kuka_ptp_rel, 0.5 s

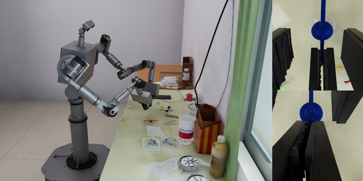R joints 152 -92 -99 -77 30 91 -21, 411 -4 62, 22 45 -86, 90 -43 0, 3. L joints 9 107 -75 -52 -32 104 -122, 421 27 76, -12 -24 -96, 90 -44 0, 43. Camera 525 -1777 843, -10 93 -34, 99 10 0

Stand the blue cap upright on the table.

R: PTP_REL {A1 0.08, A2 -0.05, A3 0.15, A4 0.05, A5 0.01, A6 0.16, A7 0.18}
R: GRIP(0.3)
L: PTP_REL {A1 0.06, A2 -0.83, A3 1.85, A4 0.22, A5 -1.63, A6 -0.87, A7 -0.60}
L: GRIP(42.8)
